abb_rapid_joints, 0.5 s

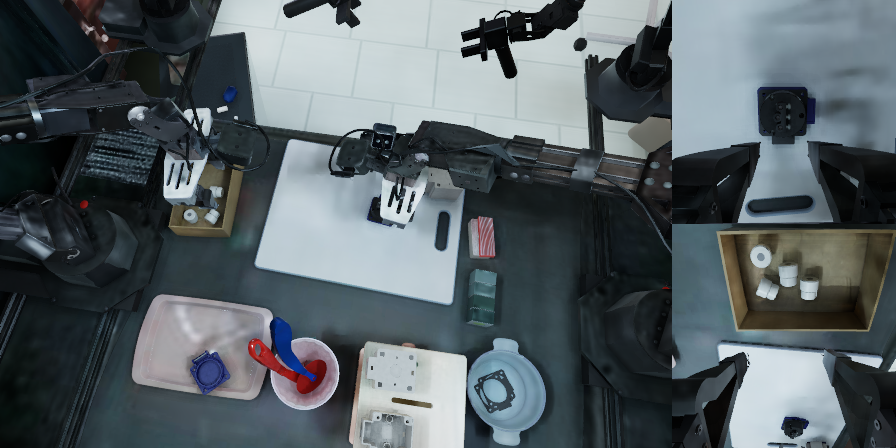R joints 39 -25 49 -10 56 41, -124 -270 114, -1 20 -98, -100 -6 0, 61. L joints -20 25 0 0 59 -14, -161 39 61, -3 -9 -100, -99 13 2, 38. Camera 153 -24 769, -34 -5 -94, -15 99 0
T_ROB_R: MoveAbsJ [39.2,-25.3,49.5,-10.1,55.7,41.4], vmax, fine, tool0;
T_ROB_R: g_MoveTo 60.5;
T_ROB_L: MoveAbsJ [-20.2,24.6,0.3,0.3,58.9,-14.0], vmax, fine, tool0;
T_ROB_L: g_MoveTo 38.2;

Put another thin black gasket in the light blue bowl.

T_ROB_R: g_MoveTo 61.4;
T_ROB_L: MoveAbsJ [-20.3,29.1,0.2,0.4,59.0,-14.1], vmax, fine, tool0;
T_ROB_L: g_MoveTo 37.6;
